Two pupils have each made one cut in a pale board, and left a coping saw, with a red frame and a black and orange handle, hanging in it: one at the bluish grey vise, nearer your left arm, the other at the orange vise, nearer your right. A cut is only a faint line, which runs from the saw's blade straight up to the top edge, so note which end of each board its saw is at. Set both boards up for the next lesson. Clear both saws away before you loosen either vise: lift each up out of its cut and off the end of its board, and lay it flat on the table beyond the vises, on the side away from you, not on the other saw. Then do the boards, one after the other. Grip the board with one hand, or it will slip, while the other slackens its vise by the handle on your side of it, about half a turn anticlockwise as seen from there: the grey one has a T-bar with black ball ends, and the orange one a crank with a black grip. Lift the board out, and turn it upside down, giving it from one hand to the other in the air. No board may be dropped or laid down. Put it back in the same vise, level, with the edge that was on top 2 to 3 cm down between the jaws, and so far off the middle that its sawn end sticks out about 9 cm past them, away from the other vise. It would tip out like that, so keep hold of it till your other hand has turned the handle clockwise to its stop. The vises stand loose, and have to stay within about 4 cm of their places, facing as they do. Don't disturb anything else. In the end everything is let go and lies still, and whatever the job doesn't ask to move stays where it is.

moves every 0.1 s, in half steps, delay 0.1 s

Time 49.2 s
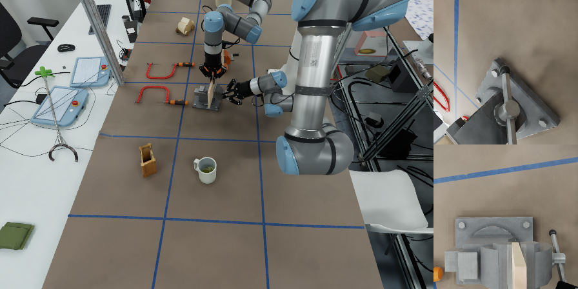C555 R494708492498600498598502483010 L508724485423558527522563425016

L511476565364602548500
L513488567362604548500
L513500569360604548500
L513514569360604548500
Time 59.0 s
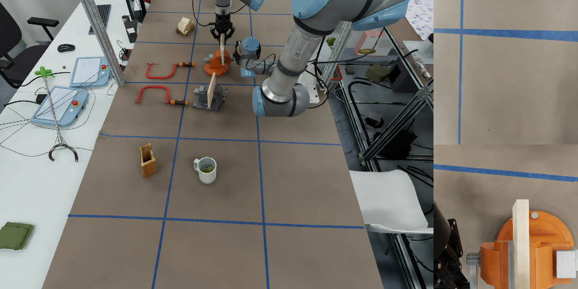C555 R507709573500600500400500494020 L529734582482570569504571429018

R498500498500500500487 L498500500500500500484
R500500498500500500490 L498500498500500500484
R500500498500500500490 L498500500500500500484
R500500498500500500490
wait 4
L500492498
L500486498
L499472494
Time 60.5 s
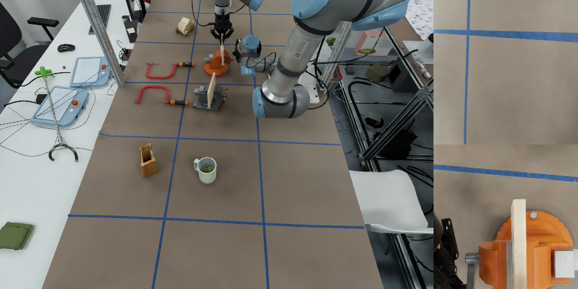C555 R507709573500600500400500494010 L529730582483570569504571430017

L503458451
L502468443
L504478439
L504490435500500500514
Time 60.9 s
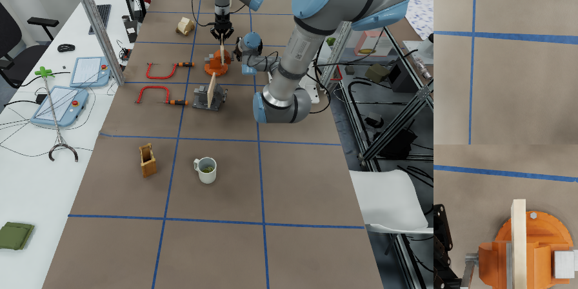C555 R507708573500600500400500494010 L529724577483570569504571430017

L503500433
L504514435
L504524435
L504536441
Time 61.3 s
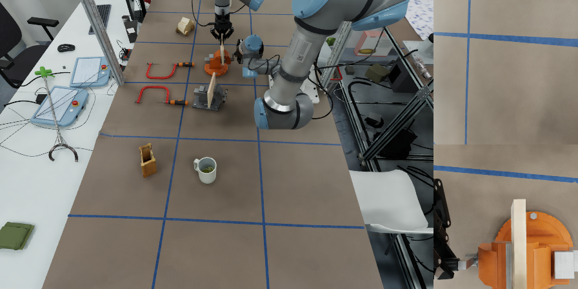C555 R507708573500600500400500494010 L530724569483570570504571430025

L505540449500500500489
L504550459500500500489
L505556467498500500489
L504562480
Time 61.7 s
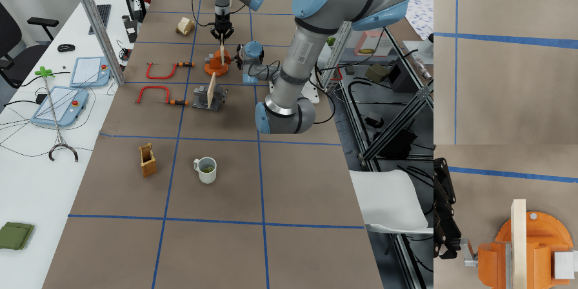C555 R507708573500600500400500494010 L530728563483570570504571430027

L505562489
L504556498500500500481
L504546504500500500481
L505532506500500500481
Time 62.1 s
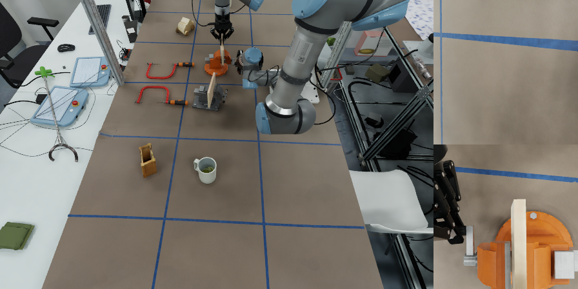C555 R507709573500600500400500494010 L530735561483570569504571429019

L504520504
L504512502500500500484
L502508500500500500484
L504506500500500500484
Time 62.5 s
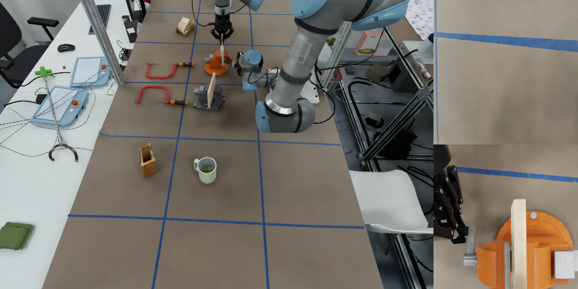C555 R507709573500600500400500494010 L530738562482570569504571430017

L504504500
L504504498
L504504498
L504504498
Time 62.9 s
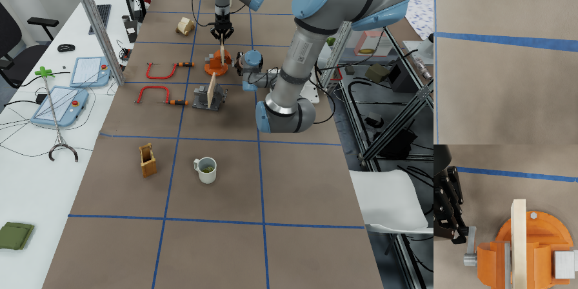C555 R507709573500600500400500494010 L530738562482570569504571430017

L504502498
L502502498
L502502498
L504502498
L504502498
L504502498
L504502498500500500514
L504502498500500500508
L502502498500500500508
L504502498500500500508
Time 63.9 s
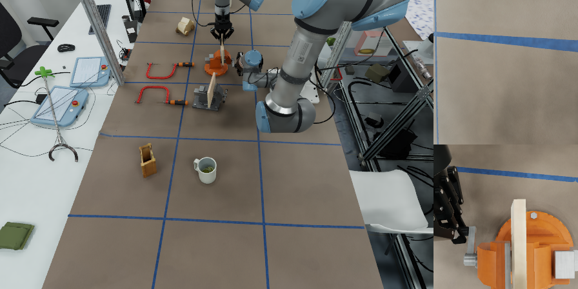C555 R507709573500600500400500494010 L530738562482570569504571430018

L502502498500500500506
hold
hold
hold
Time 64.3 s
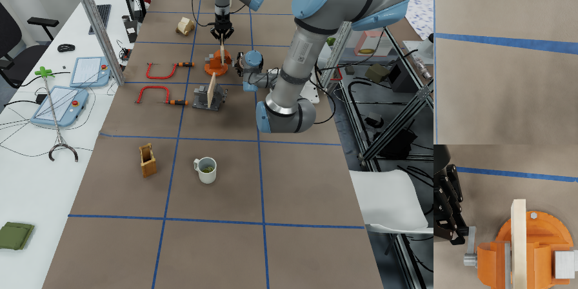C555 R507709573500600500400500494010 L531738562482570569504571430025

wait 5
R500486500 L501494494
R500474500 L501488488
R500450500 L502472476500502500516
R500430500 L500460464502502502516
R505404491490504497490 L497442448507506507516
R510382483481508494490 L492428437509508513516
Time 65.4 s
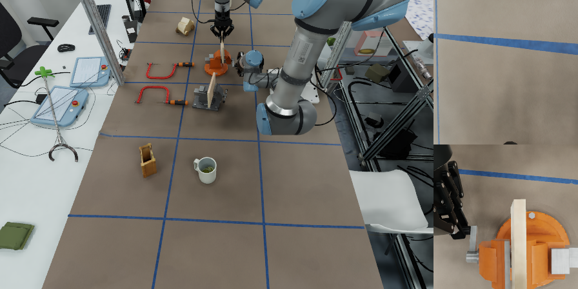C555 R507703573500600500400500494010 L531736559482569570503571430030

R525366467462516486490 L482410425518512522506
R536356456443522478490 L476396418525516532500
R548368453431526473490 L471382412532520541500
R556382458423530470490 L469374411539522546500
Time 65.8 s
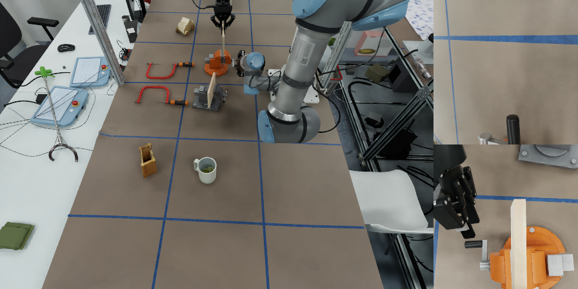C555 R509688570505599486400505500010 L529726551480563575494576435041

R561404468422528468490 L473366412541524550500
R564422476425528469490 L475360414546526554500
R565440485429526469490 L484358419546528558500
R564454494433524471490 L493358426548528559500
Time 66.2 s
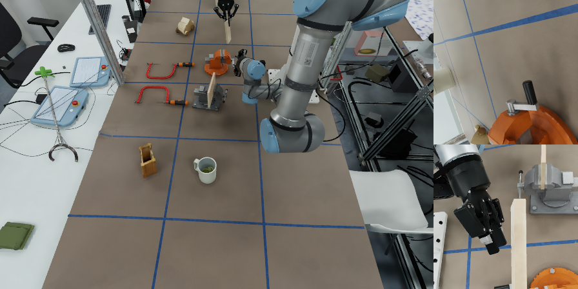C555 R515676564512588453402518508010 L526711541477545586472582450041

R564466500435524470490 L506362439548528557500
R565474504437524472490 L517366450548528557500
R565482508435524472490 L535380472546528556500
R569488507433524471490 L549390491544526554500
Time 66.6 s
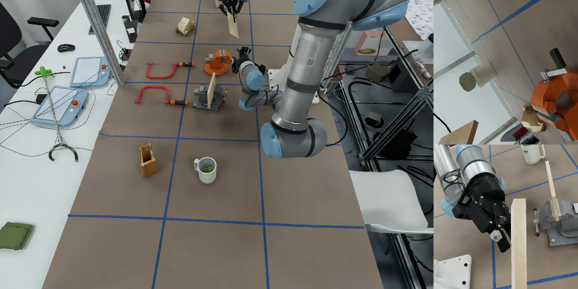C555 R522670563515569430406532512010 L526694533480521596447580471041

R571492509429526469490 L563404512539524548500
R575494511424528467490 L571416529537522545500
R576498515424528467490 L574432539532518537500
R574498515424528467490 L573446543527516533500
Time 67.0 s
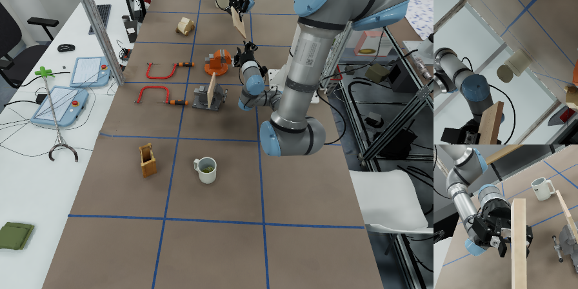C555 R530669563512544411411545510010 L533682534488501599429570491041

R562500516437522472490 L562460538521512526500
R550500515449518477490 L552470533516510519500
R533500511468512485490 L537480524509506513500
R519502508481506490490 L524488516507504507500
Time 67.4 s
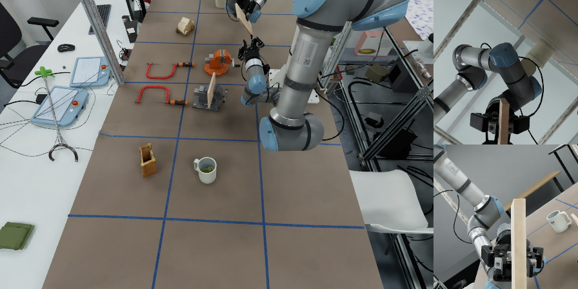C555 R538669564506517402418557505010 L540676538494491599421562501041

R511504505491504495490 L513494509
R506504503 L507496505
R504504502 L504498504
R502504502 L502500502
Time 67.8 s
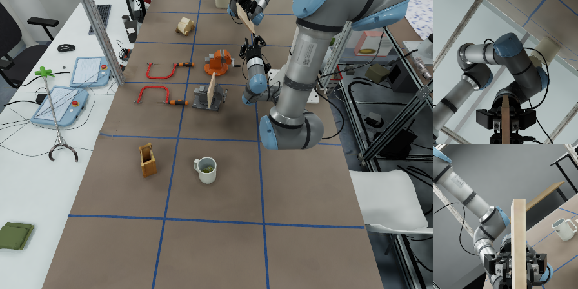C555 R540669565505511401420560503010 L542675539495488599420560503041

R502504502 L502500502
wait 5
L501498510
L502496518
L502490542
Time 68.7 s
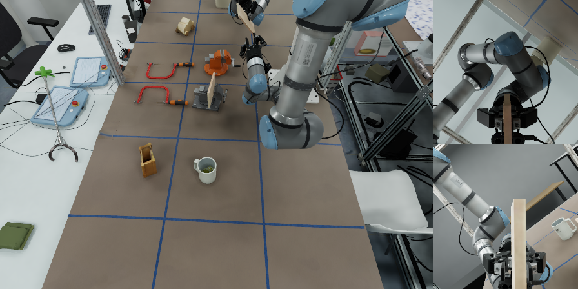C555 R540669565504511401420560503010 L542675540496488599420560504041

L502486564
L500486576500500498500
L498486583
L497488575
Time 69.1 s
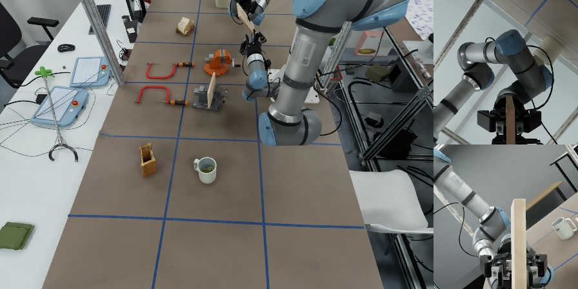C555 R540669565505511401420560503010 L543674546496488599420560504041

L498490562
L498494544500498500460
L499496526500498500460
L499498514500498500460
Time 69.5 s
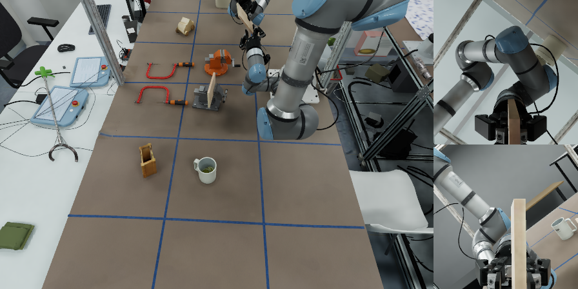C555 R540669565504511401420560503010 L543673554496488599420560504041

L499500508
L498500504500500500470
L498500502500500500484
L498500502500500500490
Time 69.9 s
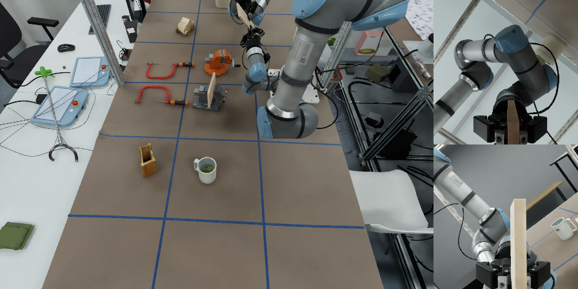C555 R540669565505511401420560503010 L543673555495488599420560503010

L500500502500500500490
L500500500500500500490
L500498500
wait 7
R500500500500500500518
R500500500500500500518
R500500500500500500518
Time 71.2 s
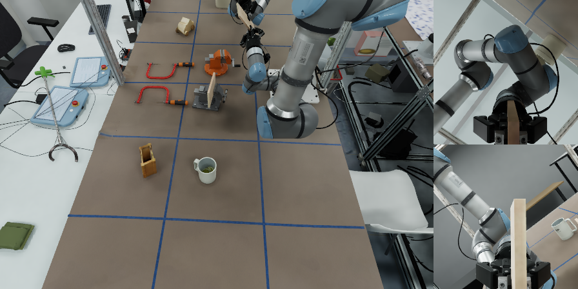C555 R540669565504511401420560503010 L543673555495488599420560503010

R500500500500500500518
R500500500500500500510
hold
hold
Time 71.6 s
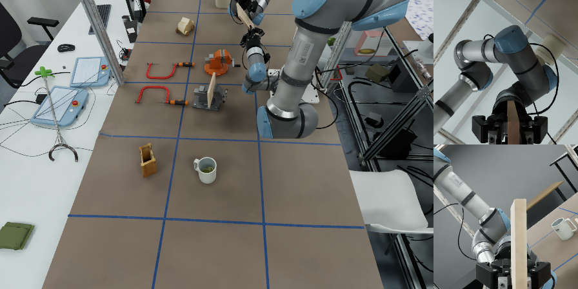C555 R540669565504511401420560503028 L543673556495488599420560503010

hold
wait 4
R499498510
R498498522
R499496550
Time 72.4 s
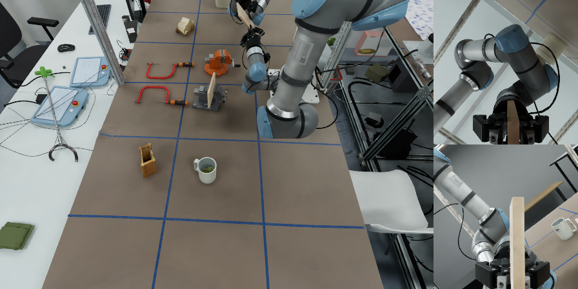C555 R540669565504511401420560503028 L543672555495488599420560503010

R500494578500502498500
R507500606506512495500 L495500509494502503491
R515504627511520493500 L492496519489502507491
R526516640521536490500 L484490542472504517491
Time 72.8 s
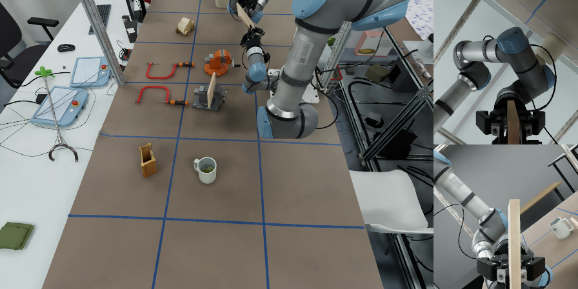C555 R540669573503512401420560505028 L543673556495489599420560503010

R535528649527548487500 L476482563456504526491
R543544644535560484500 L464476586437508536491
R544556638538568482500 L456472601424510544491
R540566615540570482500 L446478602412514547491
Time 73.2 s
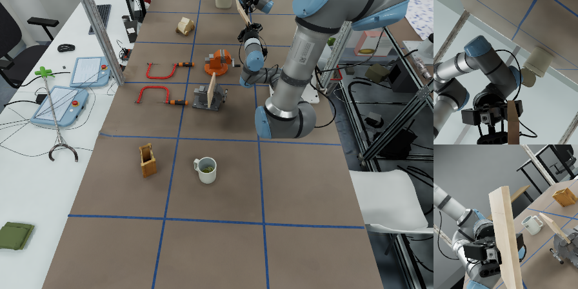C555 R544672590486522403427563525028 L540671563497505600415552495010

R533574593543568484500 L440482599406516548491
R524586560543568484500 L430494585402520546491
R517598532543566484500 L423504572398524542491
R507612491541564484500 L417514553395528537491
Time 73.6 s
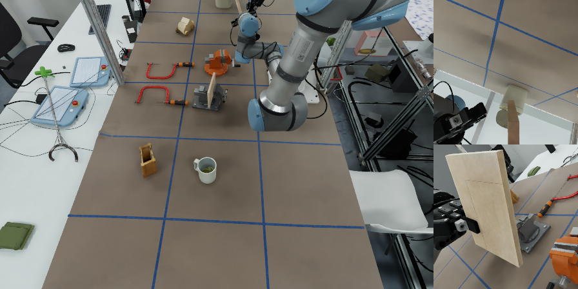C555 R548682602461539417444562555028 L533670575499542591406530485010

R500622460537562484500 L413522537393530531491
R493626426533556487500 L409532517392532521491
R486628401529552489500 L406538503391534515491
R478624382525546489500 L404550482392534501491
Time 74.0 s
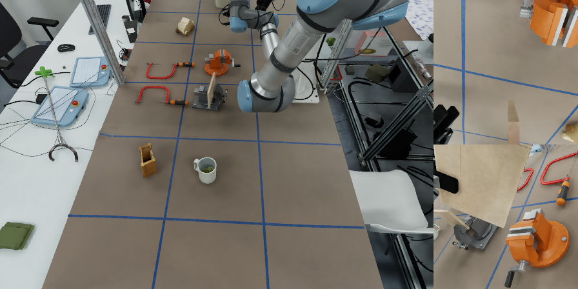C555 R548696598445555437466554577028 L522674581499577563401509488010

R473620370523540492500 L402556466394534488491
R469614366519534492500 L411570451408528465491
R464608365517530492500 L418580442420520444491
R467596373514526495500 L438594448442508442491
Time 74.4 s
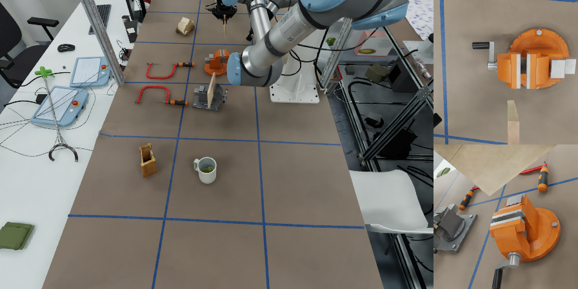C555 R545711583438563453482547586028 L510682578509597524400509498010

R468586383512522495500 L454606458460500446491
R474568404510516495500 L471594473478498462491
R480552426508512497500 L484582485488498477491
R487534451504508498500 L491556493495498486491
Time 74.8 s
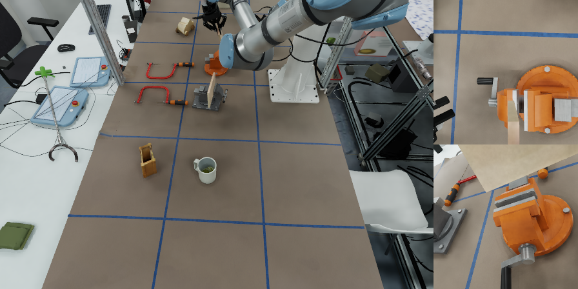C555 R541722569435566462491542590028 L504694573530595504405531496010

R493520471502506498500 L496534498497500494491
R496512484 L498516500
R497506492 L498506502
R500504496
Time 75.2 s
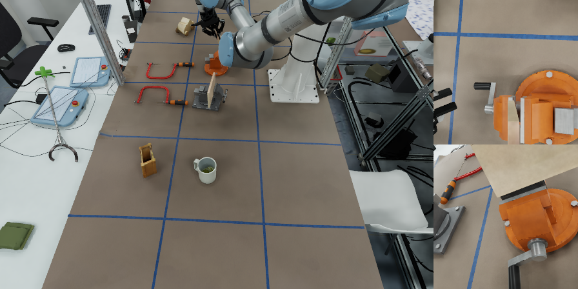C555 R540725564435567465494541591028 L503700572534594502406534495010

hold
L500498504
hold
hold
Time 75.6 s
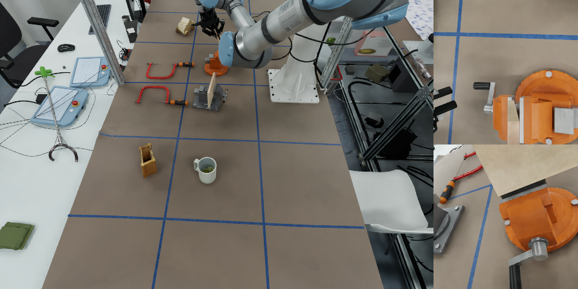C555 R540725564435568465495541591028 L503700572534594502406534495010

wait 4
R496504498 L502506498
R492508497 L502512498498500498491
R483516492 L502516498
R477522486 L500518498
R466532481 L500514500
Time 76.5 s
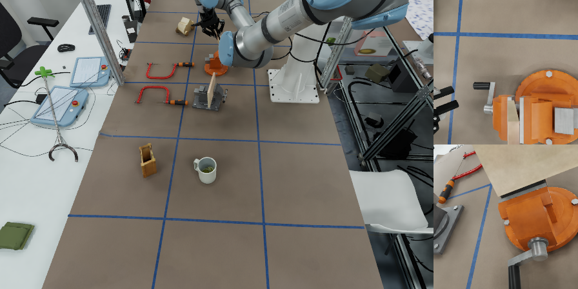C555 R539727564435568465495541591028 L503701572534594501406534495010

R460538478502500502500 L498510500
R458542478 L496508500
R458542478 L492506499
R462538480 L490504499
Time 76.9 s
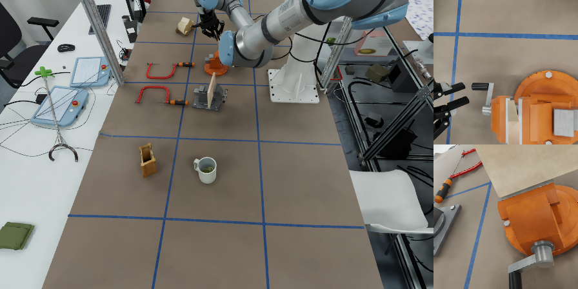C555 R535730562435568466495541591028 L503702572535594501406535495010

R466534481 L488506499
R470528483 L490506497
R475524486 L494506497498500502491
R483516490 L500508498499500508491
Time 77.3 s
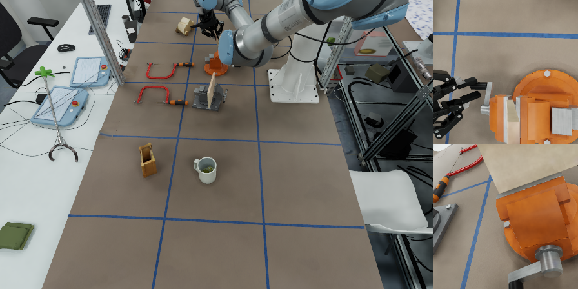C555 R531735559435568466494540591028 L502703572535594501406535495010

R487510493 L506508497499500512491
R493504495 L514510499498500520491
R496502496 L520512498499500526491
L518510496498500522491
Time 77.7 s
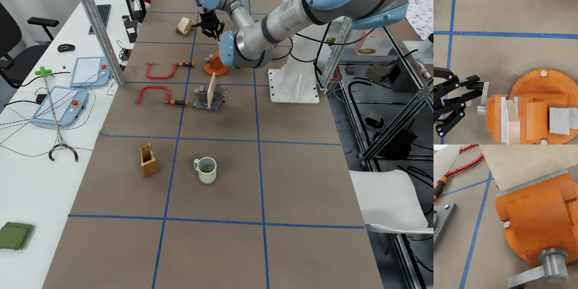C555 R529737558435568466494540591028 L502703572530595501405530495010

L512508497498500516491
L508506497499500510491
L504506498
L502506496
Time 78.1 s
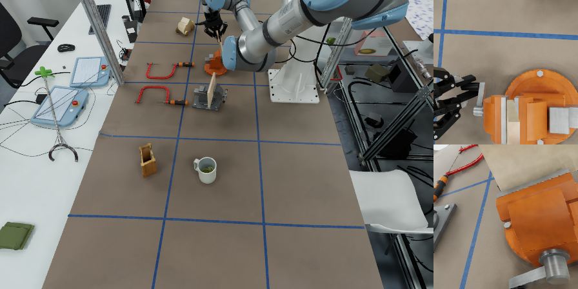C555 R529737558435568466494540591028 L504704572523597500403523495010

L502506496
L502504496
L500502498
L500502498
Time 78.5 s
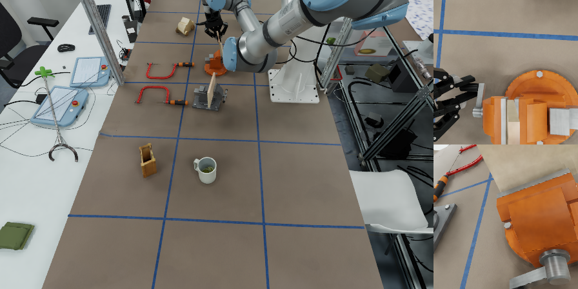C555 R529737558435568466494540591028 L504704572522598500403522495010

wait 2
L506504499499498510491
L512508501500498520491
R500500502500500500472 L516512500499498530491
R500500502500500500472 L520516500500498536491
R500494500500500500472 L518516500499500534491
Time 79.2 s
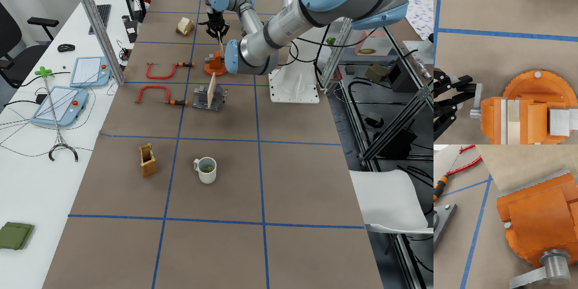C555 R529737558435568466494540591028 L506705572515599500401515494010

R502486498 L514516503499500530491
R500472496500500500483 L510510503500500522491
R500462496500500500483 L506506503499500514491
R500452502500500500483 L502502502501500508491
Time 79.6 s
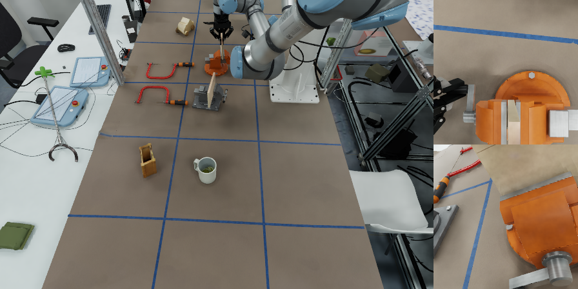C555 R529735558435567466494541591017 L508707572502600499400502494010

R499446508
R498446520
R497446528
R496452539
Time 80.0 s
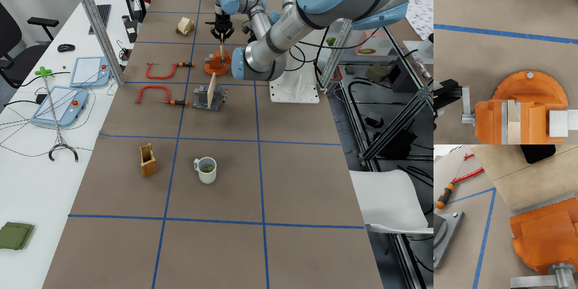C555 R528729558434567466494541591017 L508708572500600500400500494010

R497458547
R495468553
R496476559
R494490563502500500514
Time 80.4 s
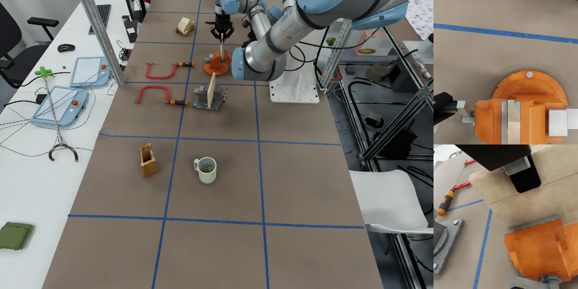C555 R528724563435567466494541591017 L508708572500600500400500494010

R494498565
R494512563
R494522563
R496532557500500500496
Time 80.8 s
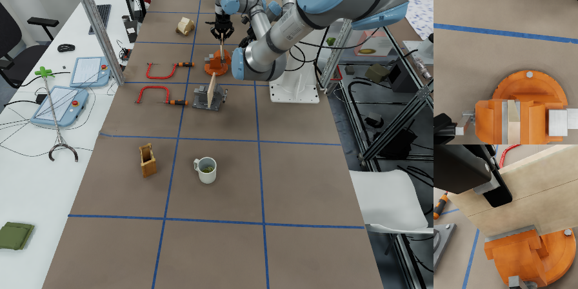C555 R528723571435568466494541591026 L508708572500600500400500494010

R495540551500500500488
R496546541500500500488
R497550532500500500488
R496550524
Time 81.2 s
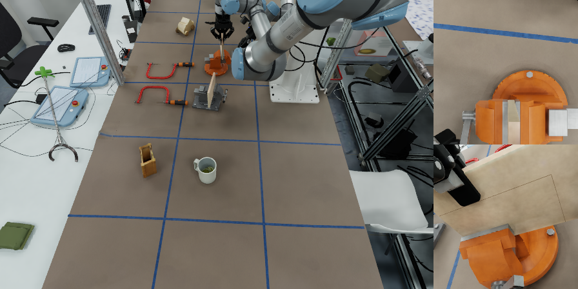C555 R527727576435567466494541591019 L508708572500600500400500494010

R498548516
R499544510
R498538504
R500530500502500500481
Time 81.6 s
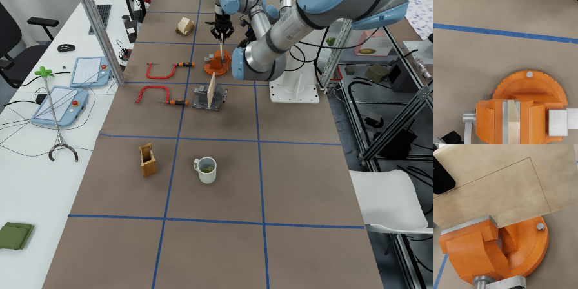C555 R527732579435567466494541591019 L508708572500600500400500494010

R500524498500500500481
R500518500500500500481
R500512500
R500510502502500500484
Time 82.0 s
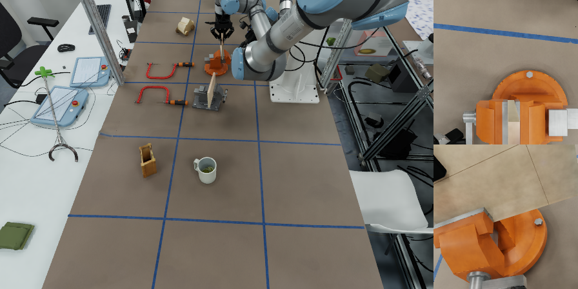C555 R527735578435567465494541591016 L508708572500600500400500494010

R500508502502500500484
R500508502502500500484
R500508502
R500508502
R500508502
R500508502
R500508502
R500508502
R500508502
R500508502
R500508502502500500514 L500500502500500500521
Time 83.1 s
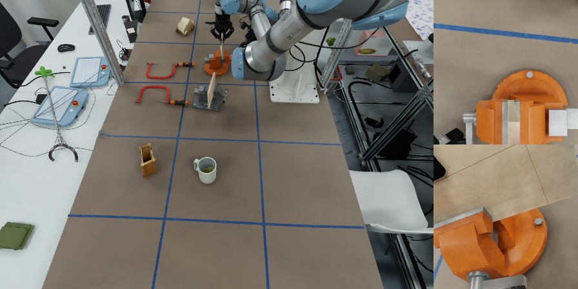C555 R527735578434567465494542591016 L508708572500600500400500494010

R500508502502500500514 L500500502500500500521
R500508502502500500514 L500500502500500500521
R500508502502500500514 L500500502500500500521
R500504500502500500509 L500500500500500500515
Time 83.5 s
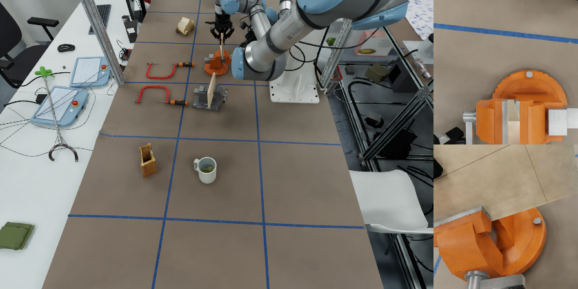C555 R527735579434567466494541591021 L508707572500600500400500494016

hold
hold
hold
hold
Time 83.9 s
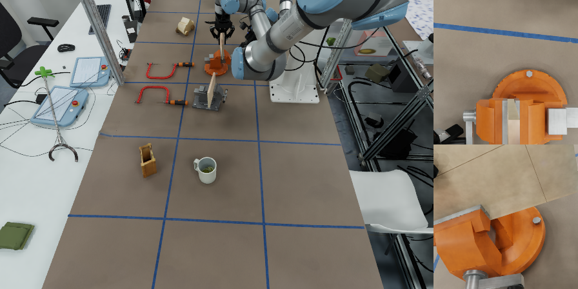C555 R527736579434567466494541591030 L508707572500600500400500494031

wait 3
R507492505 L502488498
R515484509 L502474500
R536460522500500500518 L502436496500500500518
R554438537500500500518 L499404494500500500518
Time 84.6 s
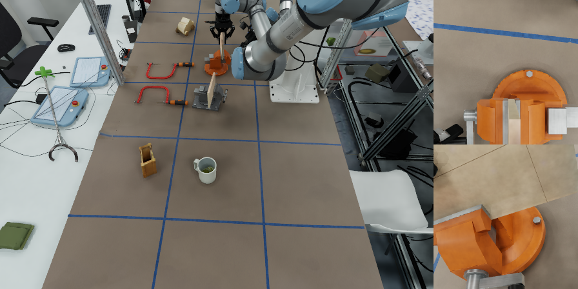C555 R527735579435568466494540591030 L508706572500600500400500494031

R564420554500500500518 L500378478500500500518
R565406566500500500518 L502364462500500500518
R554416561500500500505 L502382456500500500507
R542430554 L504402455
